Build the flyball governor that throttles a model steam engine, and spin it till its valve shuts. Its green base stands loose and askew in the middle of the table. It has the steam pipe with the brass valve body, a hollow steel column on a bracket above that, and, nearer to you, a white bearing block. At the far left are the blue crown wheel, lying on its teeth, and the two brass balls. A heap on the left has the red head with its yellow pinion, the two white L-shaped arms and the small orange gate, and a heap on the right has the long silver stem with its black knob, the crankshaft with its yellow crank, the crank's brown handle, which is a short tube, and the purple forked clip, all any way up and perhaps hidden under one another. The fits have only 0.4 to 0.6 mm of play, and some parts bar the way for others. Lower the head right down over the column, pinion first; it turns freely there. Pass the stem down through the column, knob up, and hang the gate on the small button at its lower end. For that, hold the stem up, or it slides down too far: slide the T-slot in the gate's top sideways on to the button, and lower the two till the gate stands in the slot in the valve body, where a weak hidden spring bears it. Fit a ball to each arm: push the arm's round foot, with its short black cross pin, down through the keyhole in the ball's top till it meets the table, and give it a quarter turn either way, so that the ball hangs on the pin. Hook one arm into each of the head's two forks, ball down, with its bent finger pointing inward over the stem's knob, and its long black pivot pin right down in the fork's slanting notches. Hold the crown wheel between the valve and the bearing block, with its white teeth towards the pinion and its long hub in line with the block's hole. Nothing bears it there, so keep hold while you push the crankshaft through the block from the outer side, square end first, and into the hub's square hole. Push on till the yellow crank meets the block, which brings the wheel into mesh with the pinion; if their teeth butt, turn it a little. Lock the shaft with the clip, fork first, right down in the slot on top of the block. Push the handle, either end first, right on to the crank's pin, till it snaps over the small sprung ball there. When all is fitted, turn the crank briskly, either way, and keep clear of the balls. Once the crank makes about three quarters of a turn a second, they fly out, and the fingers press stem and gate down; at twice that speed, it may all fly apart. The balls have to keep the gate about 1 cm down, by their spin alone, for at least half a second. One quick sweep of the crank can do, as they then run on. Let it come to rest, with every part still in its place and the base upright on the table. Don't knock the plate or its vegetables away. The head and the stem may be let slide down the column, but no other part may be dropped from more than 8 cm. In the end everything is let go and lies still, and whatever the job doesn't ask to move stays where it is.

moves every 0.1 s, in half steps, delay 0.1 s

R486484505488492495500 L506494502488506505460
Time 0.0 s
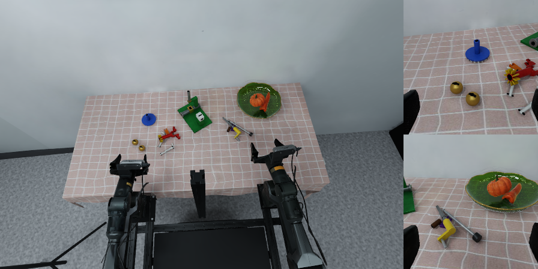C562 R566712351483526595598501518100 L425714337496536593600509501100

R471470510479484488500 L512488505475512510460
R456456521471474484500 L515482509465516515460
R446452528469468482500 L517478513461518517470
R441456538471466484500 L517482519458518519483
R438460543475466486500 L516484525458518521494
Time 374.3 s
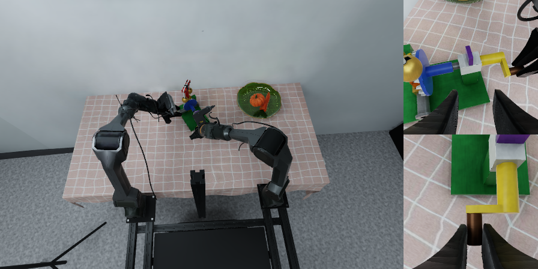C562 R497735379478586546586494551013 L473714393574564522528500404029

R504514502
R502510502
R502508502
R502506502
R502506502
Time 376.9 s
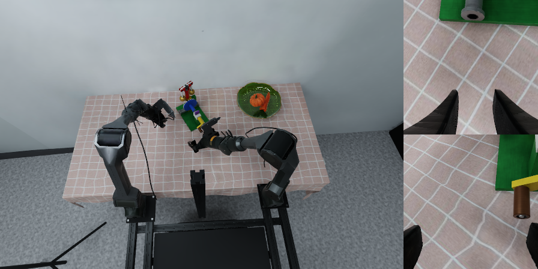C562 R492737371441564550575520563095 L446740400525590535561513422029

R531522563535526493500 L429538541522472532500
R542524555531526486500 L440526550532476529500
R546522548527526484500 L450516556538478523500
R532516525517516487500 L475504560543488513500
R518512505507508492500 L499496562548492508500
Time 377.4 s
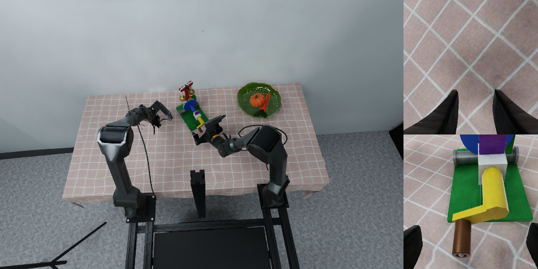C562 R499739385455552573586503551095 L434746409502584554568538438029

R505512490 L507494543534500501500
R501512486 L529490534533506488500
R501514486496500496500 L550488530534516481500
R501512486496500496500 L577488522532522470500
R503512488 L589486513529526466500
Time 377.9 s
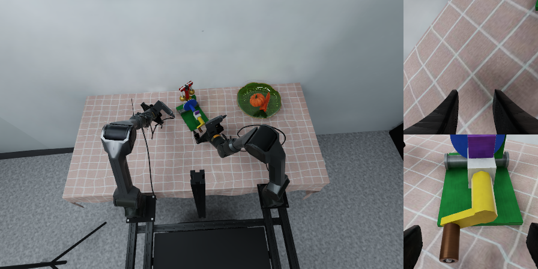C562 R499740385456551574586501551095 L439745417508569572568549445029

R505510490 L594486499523528464500
R505508492 L599488488517530463500
R502506496 L600492476509532463500
R502504498 L599494467505532460500
L596494457499532460500
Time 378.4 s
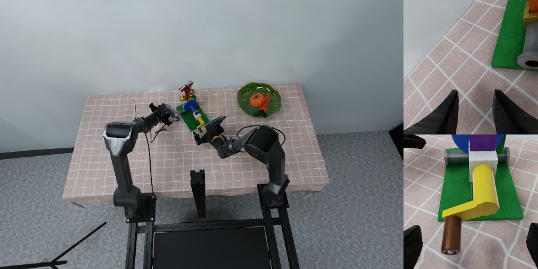C562 R500740384456552573586501551095 L456743415535556575568539438029

L592494449497532462500
L591494443493532463500
L587496438489532463500
L583496432485532463500
L580498428483532465500
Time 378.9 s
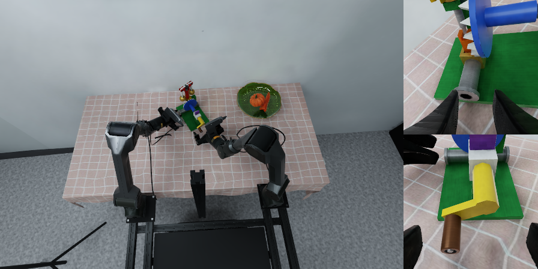C562 R500741384457553573586501551095 L471742406561548563562521425029

L576502428481530466500
L569504431482528469500
L555504442484522475500
L545514461489516483500
L538520477493512487500
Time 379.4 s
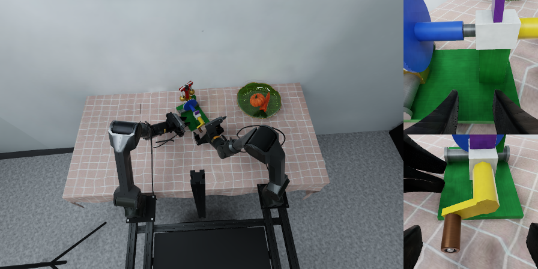C562 R500741384457553573586501551095 L481744397576543549553503415029

L533524485495508492500
L529516492499506492500
L520508496501504492500
L516504497503504492500
L512502497502504494500
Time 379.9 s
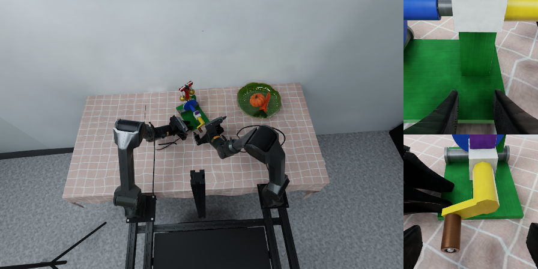C562 R500741384457553573586501551095 L484749395578543546551499414029

L508506495502504494500
L507512492
L505516492
L505516492
L503516492
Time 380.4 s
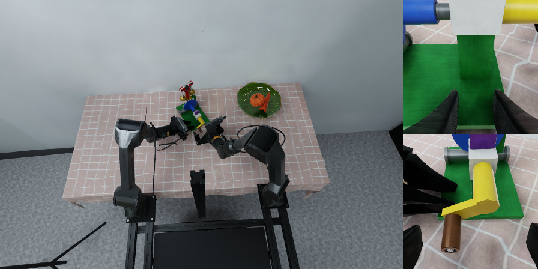C562 R500741384457553573586501551095 L485749395580539546550500413029

L503516490
L503516490
L503516490
L501516490
L501516492
L499514492
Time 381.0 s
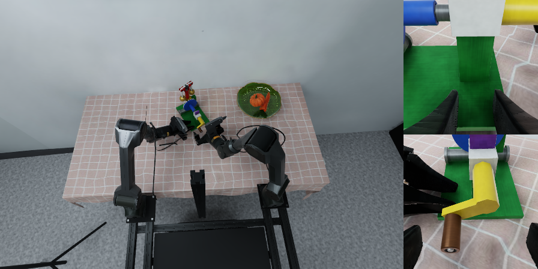C562 R500741384457553573586501551095 L486749395580538546550500413029

L498514494
L498514494496500504500
L498512494
L498512494
L500510494
L500510494
L500510494
L500510494
L500510494
L500510494
L500510494
L500510494
L500510494
L500510494
R523506514500500500460 L500510494
R550512528500500500460 L500510494
R569516539500500500460 L500510494
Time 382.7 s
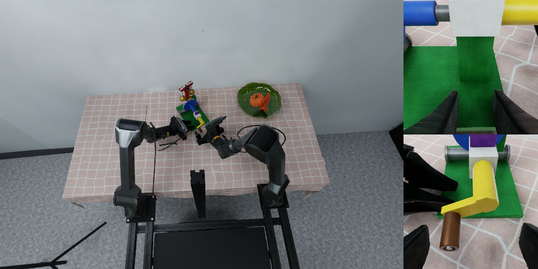C562 R502742384456554572585500552062 L486749395580538546550500413029

R575514546502500502460 L500508494
R596514561502510504471 L496510496
R601506568502516506487 L494508498
R576494556503516508500 L494508500
R569456519504514506500 L492506499
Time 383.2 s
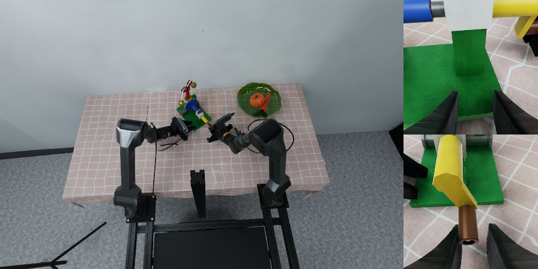C562 R514746391453555569583500556022 L487749394581537545548501412029

R569422485502512504500 L494506502
R544430479504506502500 L494506502
R521456490 L494506502
R508482499 L494506502
R504490502 L494506502
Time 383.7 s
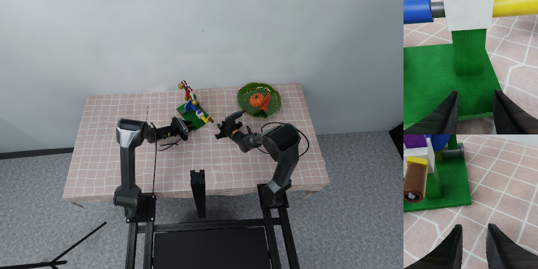C562 R522737389456554572586501551021 L487749394581537545548501412029

R504488504 L494506502
R504488504 L494506502
R504490504 L494506500
R502494502 L494506500
L494506502
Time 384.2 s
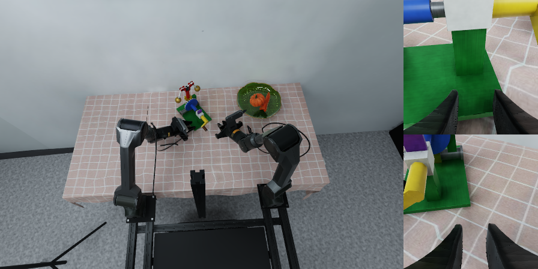C562 R522736389456553572586501551021 L487749394581537545548501412029

L494506502
L494506502
L494506502
L494506502
L494506502
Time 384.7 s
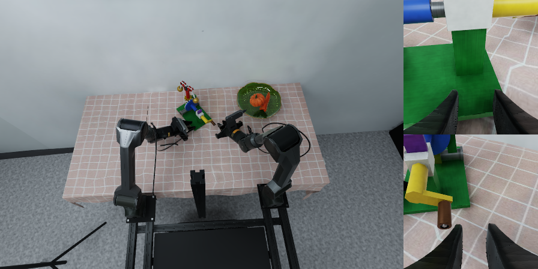C562 R522736389456553573586501551021 L487749394581537545548501412029

L494506502
L494506502
L494506502
L494506500
L494506500
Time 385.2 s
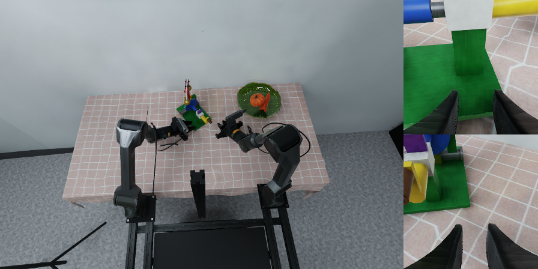C562 R522736389456553573586501551021 L487749394581537545548501412029

L494506502
L494506502
L494506502
L494506502
L494506502
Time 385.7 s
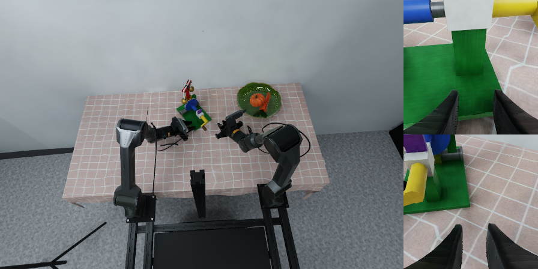C562 R522736389456553573586501551021 L487749394581537545548501412029

L494506502
L494506502
L494504502
L494506502
L494506502
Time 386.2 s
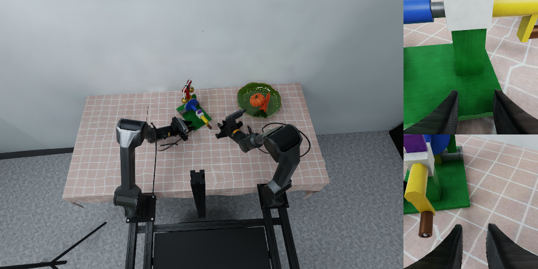C562 R522736389456553573586501551021 L487749394581537545548501412029

L494506502
L494506502
L494506502
L494506502
L494506502
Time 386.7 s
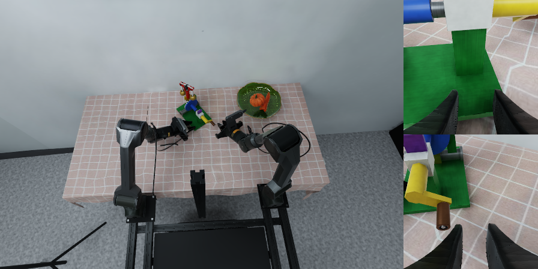C562 R522736389456553573586501551021 L487749394581537545548501412029

L494506502
L494506502
L494506502
L494506502
R509486485500500500539 L480480494496498502530
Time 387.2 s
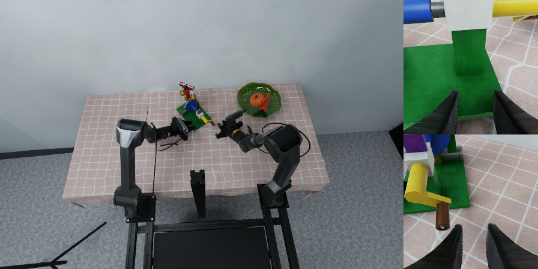C562 R522736389456553573586501551021 L487749394581537545548501412029

R518474469500500500539 L467452487496498502530
R518478473500500500525 L468454494498496502518
R521460467498500498506 L466426495502498496500
R523438462 L472390496511500489500
R526428452 L472356494515504483500
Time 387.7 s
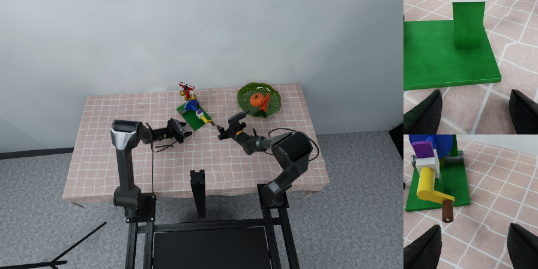C562 R526727383456552573586500551059 L479748389577548542550496413058

R524434450 L477344490517506481500
R517464465 L487364491515506483500
R508486481 L497390492515506485500
R503500492 L502410494515506485500
R498502496 L506420496515506485500
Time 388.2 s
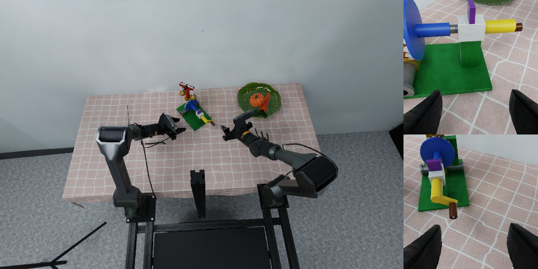C562 R530718377457553573586501550059 L474734387578546543549497413058

R498502498 L506422498515506485500
L508420499515506485500
L508420499515506485500
L510422499513506485500
L510428501513506485500
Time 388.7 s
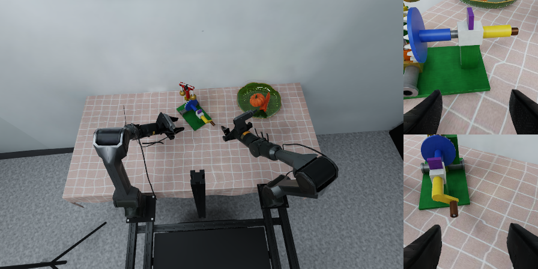C562 R529719377457553573586500551059 L472731386578546543549497413058

L512434501513506485500
L514436503515506485500
L516436503515506485500
L516436503515506485500
L516436503515506485500
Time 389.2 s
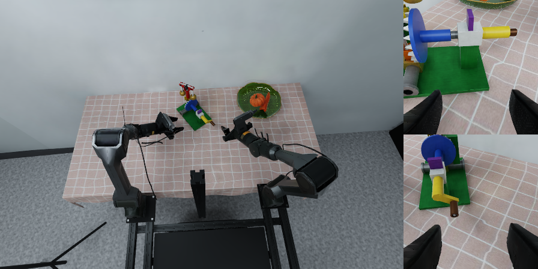C562 R529719377457553573586500551059 L472730386578545543549497413058

L514444503513506485500
L510460503509504489500
L506474502507502492500
L504486504
L502494504
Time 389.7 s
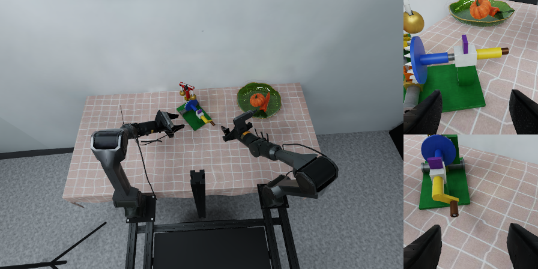C562 R529719377457553573586500551059 L474723386582538543547499412058

L500498504
hold
hold
hold
hold
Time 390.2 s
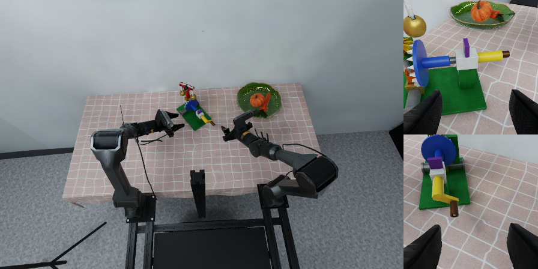C562 R529719377457553573586500551059 L474723386582537543547499412058

hold
hold
hold
hold
hold
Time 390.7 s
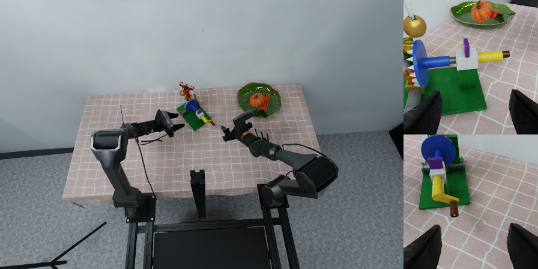C562 R529719377457553573586500551059 L474723386582537543547499412058

hold
hold
hold
hold
hold
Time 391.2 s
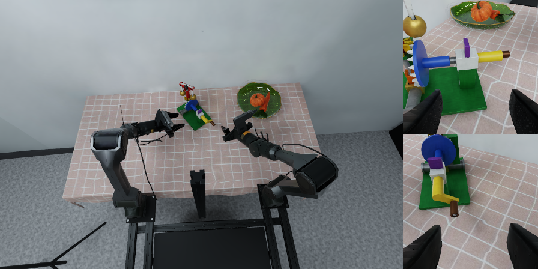C562 R529719377457553573586500551059 L474723386582537543547499412058

done
